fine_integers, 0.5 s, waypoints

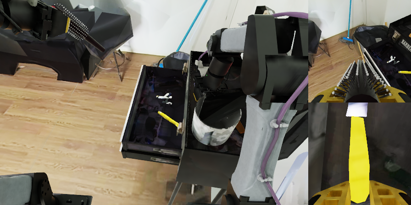R 384 -192 21, -2 14 -99, 20 -97 -15, 16. L 349 197 329, 76 -40 -51, -51 -85 -9, 13. Camera -81 -46 571, 62 4 -78, 6 -100 0
38393,-19178,2112,-29804,-3015,116,1618,34872,19711,32871,24702,-7565,14406,1268

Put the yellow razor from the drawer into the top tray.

38273,-19187,2466,-29798,-3004,199,3846,34884,19733,32868,24723,-7559,14407,0
